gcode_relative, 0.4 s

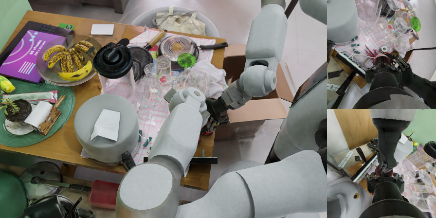R 350 50 136, 51 37 -77, 82 -48 31, 80. L 339 45 136, 5 -38 -92, -27 -90 35, 13. Camera 178 520 1040, 27 -44 -85, -86 -52 0

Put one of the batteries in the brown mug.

T1 G91 G1 X0.0 Y0.0 Z0.0 A0.0 B0.0 C0.0 S62.4
T2 G91 G1 X1.1 Y-1.6 Z-4.0 A0.0 B0.0 C0.0 S0.0
